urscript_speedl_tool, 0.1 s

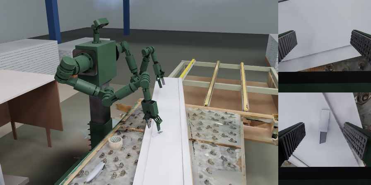R 100 800 1506, 19 96 19, -79 4 61, 65. L 210 732 2163, 29 95 -13, -35 -2 -94, 85. Camera 915, 0 34 94, 100 0 0

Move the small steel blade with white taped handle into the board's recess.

speedl(in_tool([-0.020, -0.023, 0.054, -0.03, -0.03, 0.11]), a=5) # right
rq_move(65) # right
speedl(in_tool([0.000, 0.000, 0.000, 0.00, 0.00, 0.00]), a=5) # left
rq_move(0) # left
